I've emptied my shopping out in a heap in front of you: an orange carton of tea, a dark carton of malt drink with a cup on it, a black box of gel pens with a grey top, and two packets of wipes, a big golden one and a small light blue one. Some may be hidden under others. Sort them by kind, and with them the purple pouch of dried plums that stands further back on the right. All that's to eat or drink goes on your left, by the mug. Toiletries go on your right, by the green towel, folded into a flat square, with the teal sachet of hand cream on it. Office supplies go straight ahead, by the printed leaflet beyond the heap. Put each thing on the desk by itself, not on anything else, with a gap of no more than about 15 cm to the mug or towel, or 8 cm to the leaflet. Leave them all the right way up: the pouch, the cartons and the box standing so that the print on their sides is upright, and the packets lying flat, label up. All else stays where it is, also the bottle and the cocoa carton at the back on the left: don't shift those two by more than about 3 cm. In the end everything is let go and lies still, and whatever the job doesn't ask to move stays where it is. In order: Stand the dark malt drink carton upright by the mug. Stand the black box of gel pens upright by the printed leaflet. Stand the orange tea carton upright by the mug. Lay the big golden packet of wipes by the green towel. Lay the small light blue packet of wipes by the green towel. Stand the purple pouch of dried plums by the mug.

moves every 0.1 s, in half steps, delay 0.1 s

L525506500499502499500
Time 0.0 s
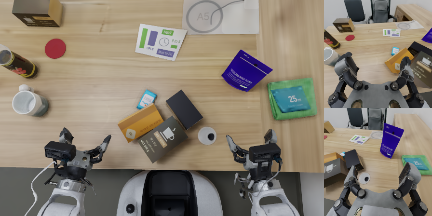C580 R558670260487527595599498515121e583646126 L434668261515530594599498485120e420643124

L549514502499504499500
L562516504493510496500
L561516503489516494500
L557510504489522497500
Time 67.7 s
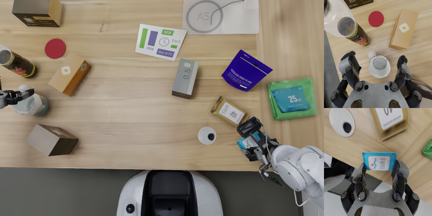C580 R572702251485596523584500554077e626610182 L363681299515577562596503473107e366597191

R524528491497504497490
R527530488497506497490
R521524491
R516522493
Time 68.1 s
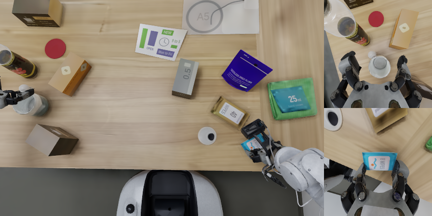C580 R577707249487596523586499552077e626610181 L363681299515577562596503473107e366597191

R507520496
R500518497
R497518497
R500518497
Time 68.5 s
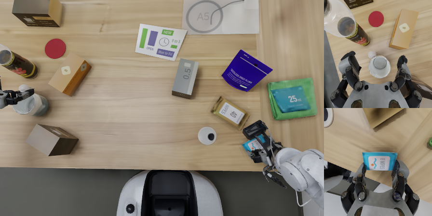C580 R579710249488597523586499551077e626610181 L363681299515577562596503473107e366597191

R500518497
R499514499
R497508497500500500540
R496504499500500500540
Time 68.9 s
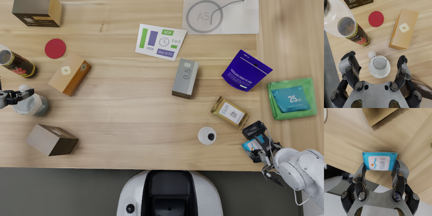C580 R579712249488597523586499551081e626611182 L363681299515577562596503473107e366597191

R496504499500500500536
R497502497500500500516
R497502497499500501505
hold
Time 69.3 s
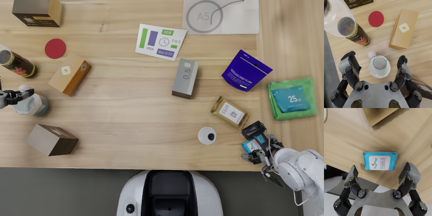C580 R579713249487597523586499552120e626611182 L363681299515577562596503473107e366597191

hold
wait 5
R503474500
R504448499
R508436523506498500500
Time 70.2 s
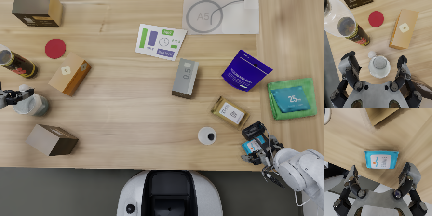C580 R579710248487597522586500551120e626610181 L363681299515577562596503473107e366597191

R508440543511498503500
R507450557515498507500
R507456560517496509500
R509462561518494510492
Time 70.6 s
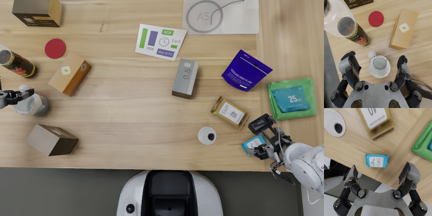C580 R579698257481594530584500554120e627606179 L363681299515577562596503473107e366597191

R510464562520494512492
R512466561521494513486
R513466562522492515491
R514466561522492515487
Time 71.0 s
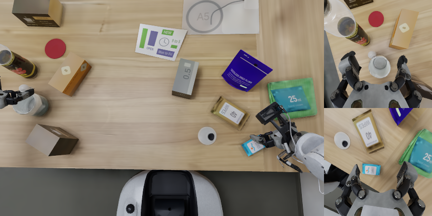C580 R580692268471587540581500559107e627606179 L363681299515577562596503473107e366597191

R516466563525492515491
R512468564527490516487
R510470562525488517491
R510472565525488520490
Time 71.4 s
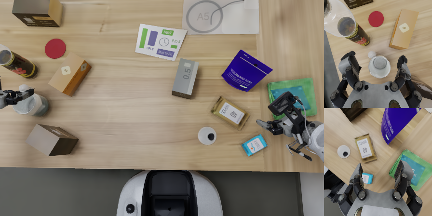C580 R582686280457574552576499565092e627607180 L363681299515577562596503473107e366597191

R511472567525488520494
R510476565525488520495
R506478561525488520500
R506488535515494510500e487532518
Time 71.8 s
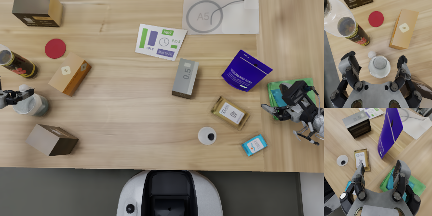C580 R583680293438553559568497574083e625613186 L363681299515577562596503473107e366597191

R505490531513496510500e486534517
R501490533517492514500
R502496528514494512500
R502498523511494512500
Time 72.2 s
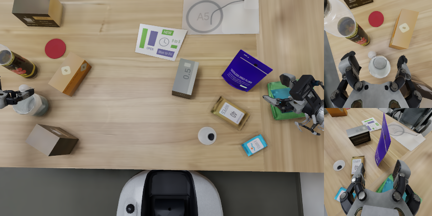C580 R583678299432543560565495576083e622619191 L363681299515577562596503473107e366597191

R500496523512492513500
R500498520511494509500
R498500516508498506500
R494502514506498506500
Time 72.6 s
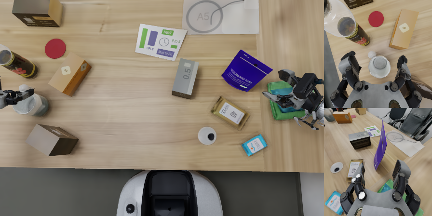C580 R583678302426532560561494579083e618624196 L363681299515577562596503473107e366597191

R491504511506496506500
R491504511506496506500
R491504511504498504500e488500522
R496502507e495494515
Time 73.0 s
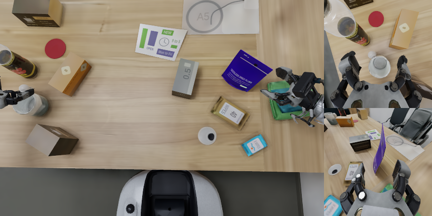C580 R581679305424526559560494580083e615627199 L363681299515577562596503473107e366597191

hold
hold
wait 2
R491504511
R481508521
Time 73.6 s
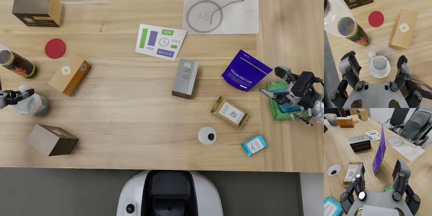C580 R581679306424526559560493580083e614627202 L363681299515577562596503473107e366597191

R467512526
R466512528
R468512525
R473510521
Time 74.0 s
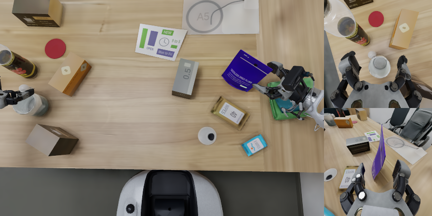C580 R575681310424526559560493580083e611629205 L363681299515577562596503473107e366597191

R478508515
R481506512e487496521
R491504508500498500460e493494515
R497502503501498499460
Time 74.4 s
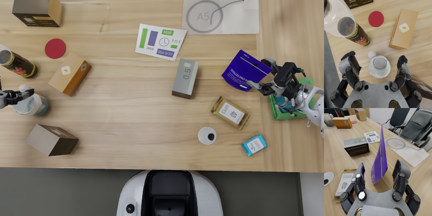C580 R571683313424526559560493580077e608629208 L363681299515577562596503473107e366597191

R500500500501500499460
R499502499500500500460
R501502499500500500461
R501502499500500500476
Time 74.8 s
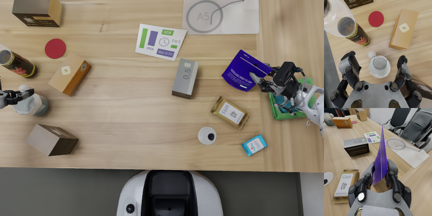C580 R571682314423525559559493580018e608629209 L363681299515577562596503473107e366597191

R501504499499500499489
R501504499499500499492
R501504499499500499493
R501504499499500499493
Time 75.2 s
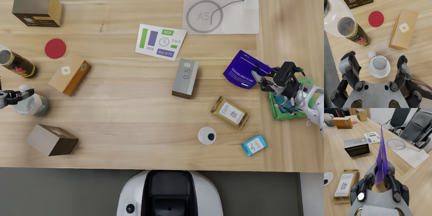C580 R571682314423526559559493580008e608629209 L363681299515577562596503473107e366597191

R501502499500500500494
R501490499
R501476499
R499458499
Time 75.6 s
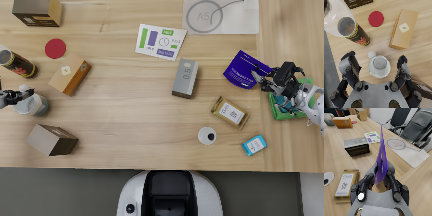C580 R571682313423527558559493580007e609629209 L363681299515577562596503473107e366597191

R494440503
R484436504
R479444501
R484462501
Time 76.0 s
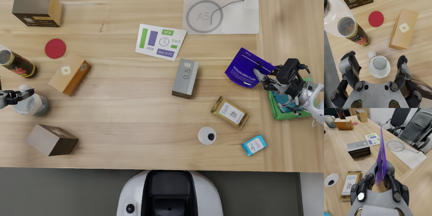C580 R569674312424528559559493580007e613625205 L363681299515577562596503473107e366597191

R494478503
R501486504
R500486503
R499486504
R499486504
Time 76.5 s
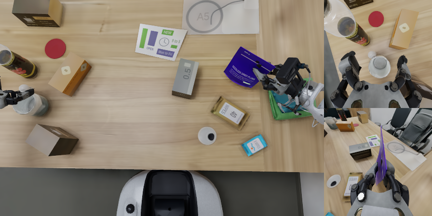C580 R568672312424527558559493581007e614624204 L363681299515577562596503473107e366597191

R499490504
R500492503
R499496501
hold
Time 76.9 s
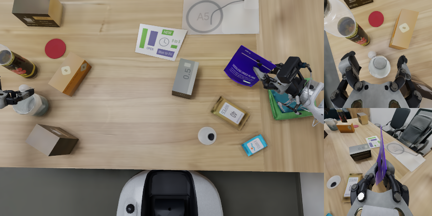C580 R568671313423526559559493580006e614624204 L363681299515577562596503473107e366597191

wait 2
R482480495
R463460491
R451452486
R448456483
